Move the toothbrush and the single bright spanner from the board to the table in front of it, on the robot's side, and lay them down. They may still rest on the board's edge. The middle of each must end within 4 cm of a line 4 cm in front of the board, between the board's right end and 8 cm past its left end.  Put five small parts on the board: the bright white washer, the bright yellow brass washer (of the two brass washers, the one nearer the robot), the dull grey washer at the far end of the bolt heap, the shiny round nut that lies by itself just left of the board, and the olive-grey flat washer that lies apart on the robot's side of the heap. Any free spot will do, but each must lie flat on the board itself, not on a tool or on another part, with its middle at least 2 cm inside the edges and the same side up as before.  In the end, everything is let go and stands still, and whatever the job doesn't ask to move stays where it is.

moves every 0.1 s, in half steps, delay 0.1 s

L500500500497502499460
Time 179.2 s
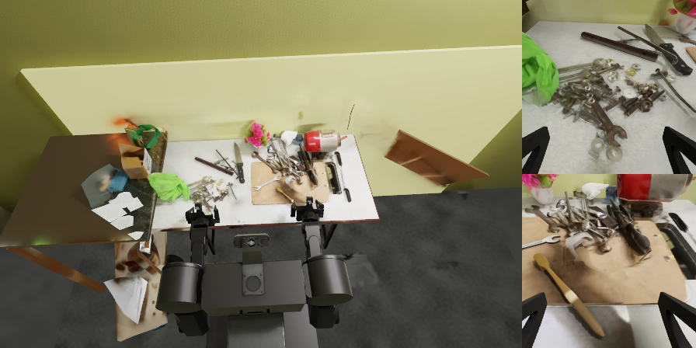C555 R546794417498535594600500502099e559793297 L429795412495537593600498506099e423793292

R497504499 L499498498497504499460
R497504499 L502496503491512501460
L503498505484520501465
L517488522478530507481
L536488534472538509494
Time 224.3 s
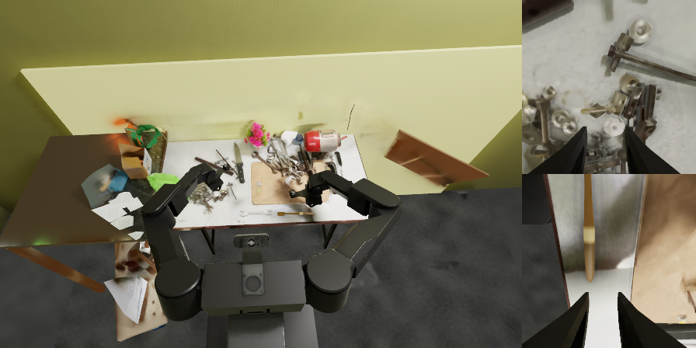C555 R553797414500600500498500600025e602714369 L440806444512599512564502423033e398730375

L494520487
L494518487
L495516489
L493516490
L493516490
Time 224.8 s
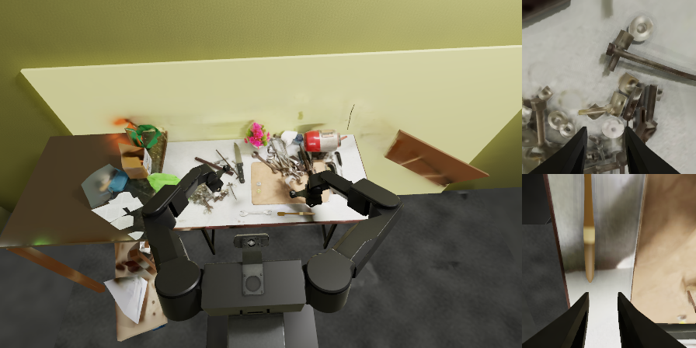C555 R553797414500600500498500600025e602714369 L440807444512599512565501424033e398731375

L495514492
L494508494
L493504497
L494502499
hold
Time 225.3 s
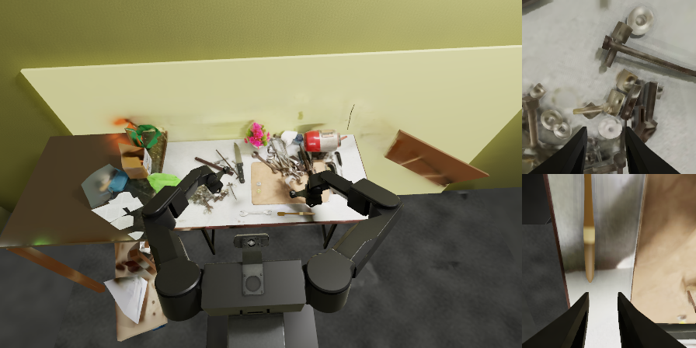C555 R553797414500600500498500600025e602714369 L439808442512599511565501424033e398731375

hold
hold
L499506498498502501495
L498508497498502501495
L501510497500500500492
L504510495501500497492
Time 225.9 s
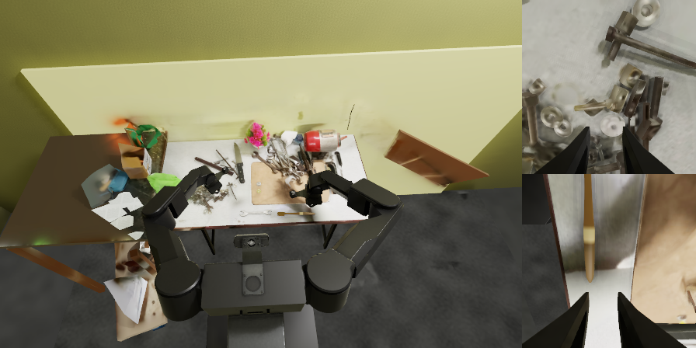C555 R553797414500600500498500600025e602714369 L438809442511599511565501424026e398732375

L503510493499500498492
L501510494500500500492
L499510496500500500492
L501512494500502500494
L502514492500500500495
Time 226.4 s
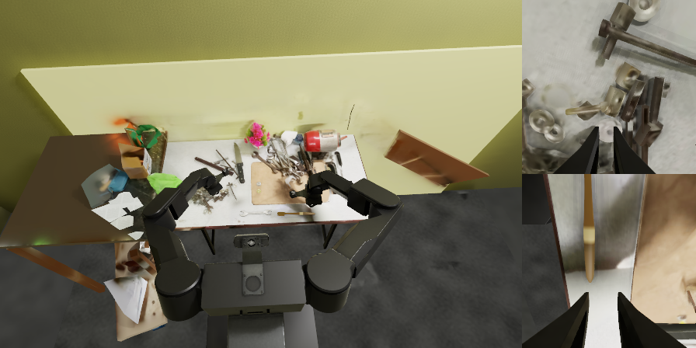C555 R553797414500600500498500600025e602714369 L438812441512599510565500424010e398733374

L500512493500500500495
L501512497498502501495
L498512501
L496512508
L492512513
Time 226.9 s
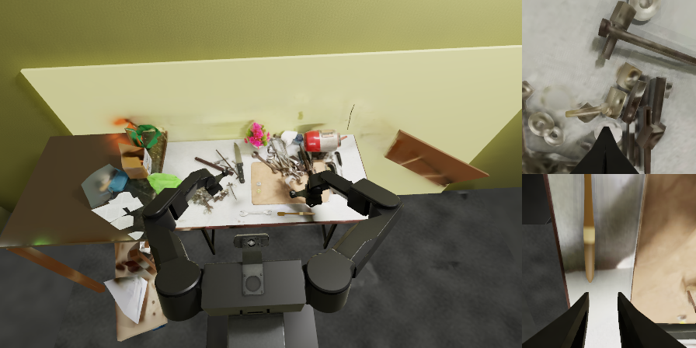C555 R553797414500600500498500600025e602714369 L438812442513599511564500423000e398733374

L492512513
L493512512
L495498511
L496484512
L497474509498504501511
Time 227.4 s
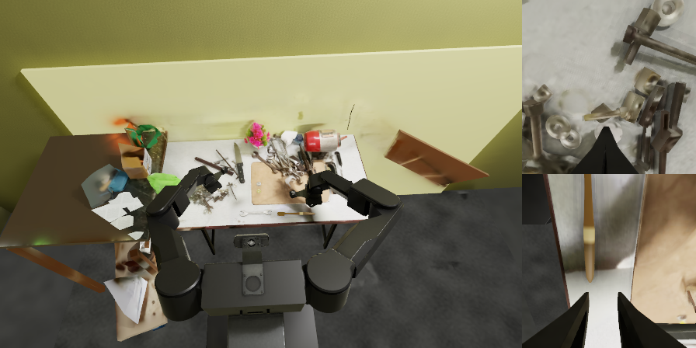C555 R553797414500600500498500600025e602714369 L436812444511599510565500424000e401732376

L498468511502508499511
L502474511503504498532
L508484509504502499524
L506490506502502499514
L508490504
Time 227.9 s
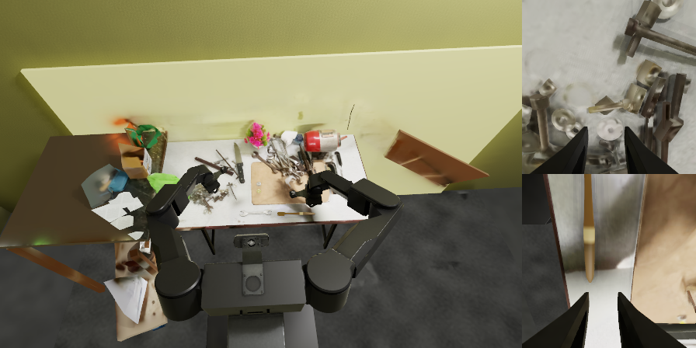C555 R553797414500600500498500600025e602714369 L435811444511599509562500422032e401731377

L507488507
L509488506
L509488506
L509488506
L507488507
L507490507
L506492506
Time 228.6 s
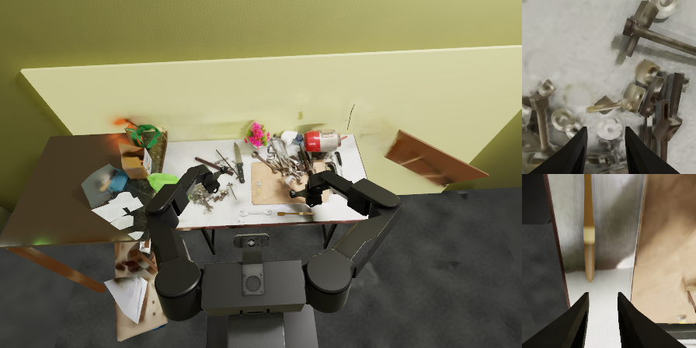C555 R553797414500600500498500600025e602714369 L435810445511599509562500421032e401730377

L503496501
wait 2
L506498501
L501508497
L497514495
L495520492
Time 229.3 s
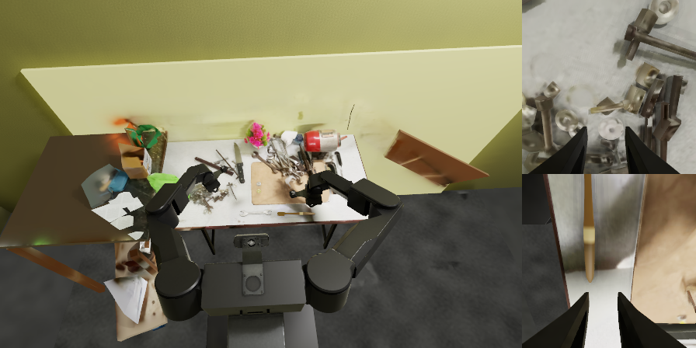C555 R553797414500600500498500600025e602714369 L436810445512599510562500421032e401730377

L495524489
L495526484
L493530483
L496528483
L496522486
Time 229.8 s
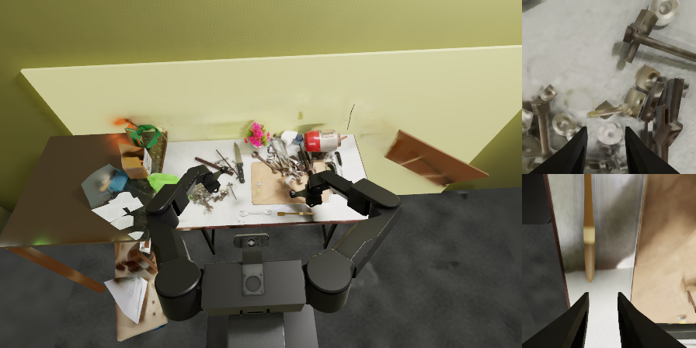C555 R553797414500600500498500600025e602714369 L436812445513599511562500421032e401731377

L495518489
L495518489
L498514489
L498508494
L499504498
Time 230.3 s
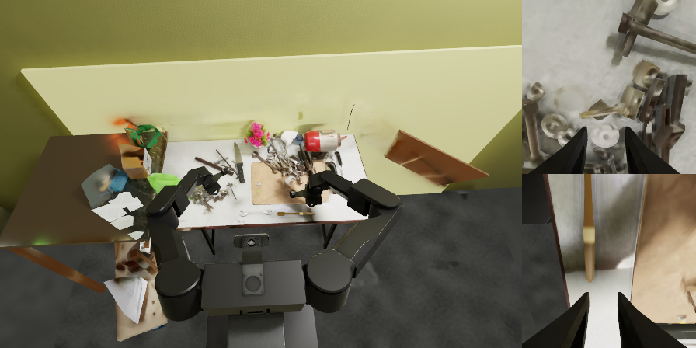C555 R553797414500600500498500600025e602714369 L436813444512599510562500421033e401732376

L499504498
L499504498
L498504497
L498504497
L501504497
L499504498
L499504498
L498504497
L498504497
L501504497500500500495
L499504498500500500495
L498504497500500500492
L498504497500498500492
L496504498500498500492
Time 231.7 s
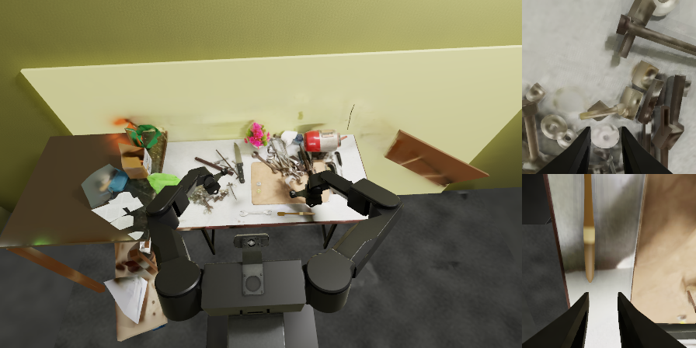C555 R553797414500600500498500600025e602714369 L436813444512599510562500421022e401732376

L496504498498500501492
L494504499498500501492
L497502499500498500492
L497502499501498502495
L496502498500500500495
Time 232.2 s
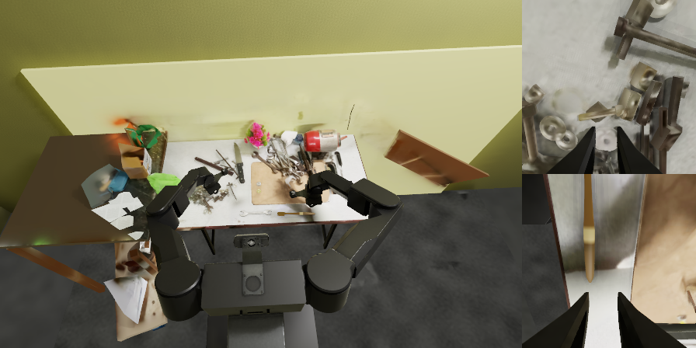C555 R553797414500600500498500600025e602714369 L436813444512599510562501421018e401732376

L497494499498500501506
L497486502
L498466511
L500448519
L511434528
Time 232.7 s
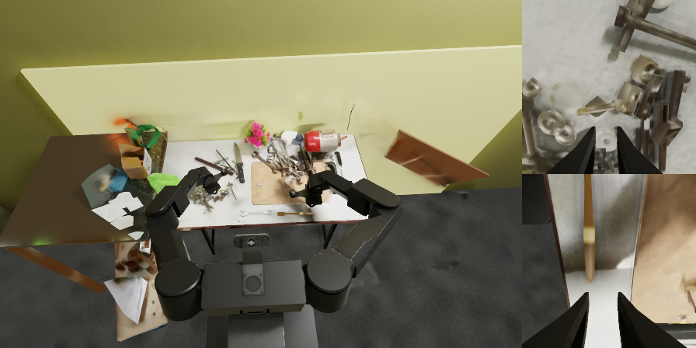C555 R553797414500600500498500600025e602714369 L435813442510599507562499422018e401731376

L526424536508498497500
L569436532508494495500
L601454522506494494500
L646468514506494494500
L684472511504492492500
